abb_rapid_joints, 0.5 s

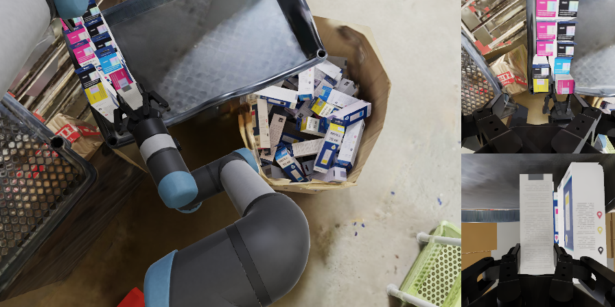R joints -148 3 61 -229 -87 -180, 649 334 120, 79 56 -27, -58 82 1, 39. L joints -174 -49 79 -114 -93 -26, 675 440 330, -10 -6 -99, 53 -85 0, 85. Camera 372 62 964, 19 2 -98, 12 -99 0
T_ROB_R: MoveAbsJ [-147.8,3.0,61.3,-228.7,-87.0,-180.4], vmax, fine, tool0;
T_ROB_R: g_MoveTo 39.0;
T_ROB_L: MoveAbsJ [-174.4,-48.9,79.0,-114.0,-92.8,-26.2], vmax, fine, tool0;
T_ROB_L: g_MoveTo 84.8;

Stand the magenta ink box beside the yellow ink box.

T_ROB_R: MoveAbsJ [-147.8,5.1,57.3,-226.3,-85.5,-180.7], vmax, fine, tool0;
T_ROB_R: g_MoveTo 20.0;
T_ROB_L: g_MoveTo 85.0;
